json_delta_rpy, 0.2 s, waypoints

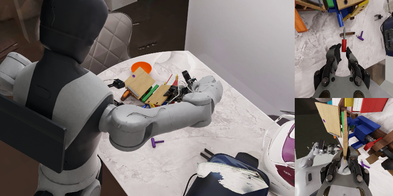R 492 -128 138, -8 85 -52, 4 -52 -85, 7. L 334 8 97, 36 -62 -69, -44 -77 46, 13. Camera -613 -669 1398, 60 35 -72, 50 -87 0

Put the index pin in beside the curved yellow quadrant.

{"right": {"position": {"x": -0.2, "y": 0.1, "z": 0.1}, "rotation": {"roll": 0.1, "pitch": 0.0, "yaw": 0.1}, "grip": 0.00}, "left": {"position": {"x": -8.0, "y": -21.0, "z": 7.7}, "rotation": {"roll": -8.6, "pitch": 3.1, "yaw": 4.3}, "grip": 0.00}}
